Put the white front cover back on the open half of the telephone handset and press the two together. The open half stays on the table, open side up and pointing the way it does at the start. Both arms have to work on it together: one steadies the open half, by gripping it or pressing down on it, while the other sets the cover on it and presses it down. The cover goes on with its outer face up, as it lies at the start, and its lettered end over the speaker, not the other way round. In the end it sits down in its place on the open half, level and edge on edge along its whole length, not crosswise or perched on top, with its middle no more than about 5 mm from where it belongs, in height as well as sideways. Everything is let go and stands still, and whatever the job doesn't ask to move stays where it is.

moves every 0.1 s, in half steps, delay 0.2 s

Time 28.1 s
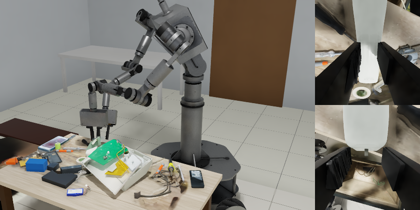C520 R421720704493587452401500514046e469636796 L417708677500600503599500486017e472627630 E531565

L500506503
L500506503
hold
hold
hold
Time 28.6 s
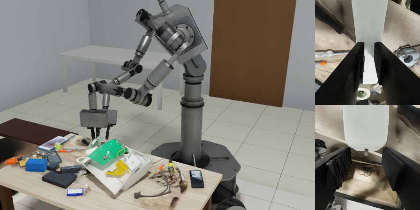C520 R421720704493587452401500514046e469636796 L417709677500600503599500487015e472627631 E531565

hold
L500502500
hold
L500504500
L500504500
L500504500
hold
L500504500
hold
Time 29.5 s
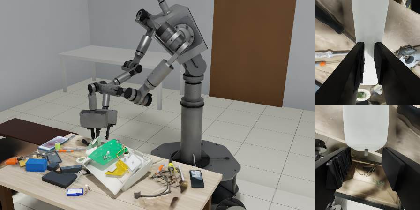C520 R421720704493587452401500514046e468636796 L417710677500600503599500487014e472627631 E531565

L500504500
hold
hold
hold
hold
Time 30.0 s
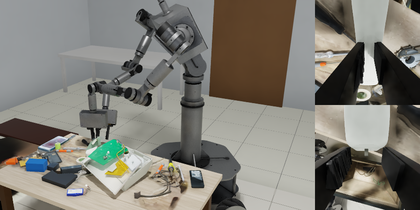C520 R421720704493587452401500515046e468636796 L417710677500600503599500487014e472627631 E531565

hold
hold
L500504500
hold
L502504501
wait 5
L500506500
L500504500
L502504501
L500504503
L499504502
L500504500
L502504501
L502504501
L502504501
L500504500
L500504500
L502504501
L502504501
L502504501
R502504501500500500519 L502496501
R502502501500500500519 L502488501
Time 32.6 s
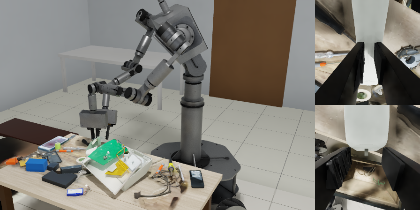C520 R421720704493587452401500515046e468636796 L417710677500600503599500486014e472627631 E531565

L502474501500500500515
L499460502500500500515
R503494510 L499452502500500500523
R504484518 L499448502500500500520
R505470526 L499452502
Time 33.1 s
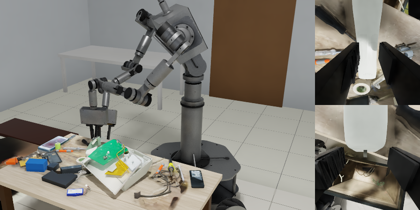C520 R421718703492587451401499514065e469637797 L417702677500600503599500486046e472627630 E531565

R505458534 L499458502
R503464525 L499470502
R502476517 L500478503
R502490507 L502488501
hold
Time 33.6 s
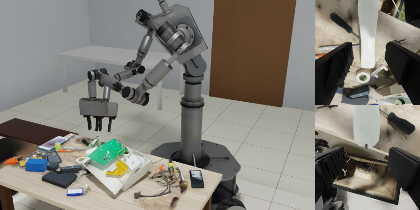C520 R422709710493587451401500514065e472639802 L417691677500600503599500486049e470625628 E531565

hold
hold
hold
hold
hold
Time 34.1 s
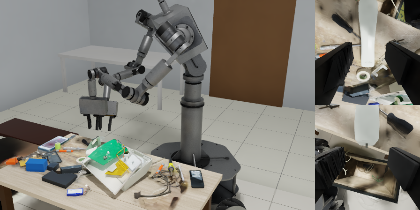C520 R422709710492587451401499514065e473639802 L417691677500600503599500486049e470625628 E531565

hold
hold
hold
hold
hold
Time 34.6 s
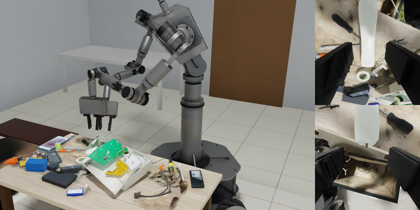C520 R422709710492587451401499514065e473639802 L417691677500600503599500486049e470625628 E531565

hold
hold
hold
hold
hold
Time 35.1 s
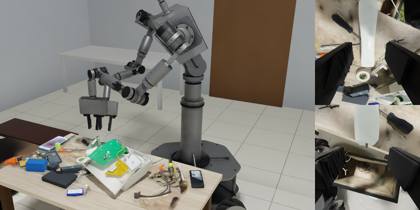C520 R422709710492587451401499514065e473639802 L417691677500600503599500486049e470625628 E531565

done
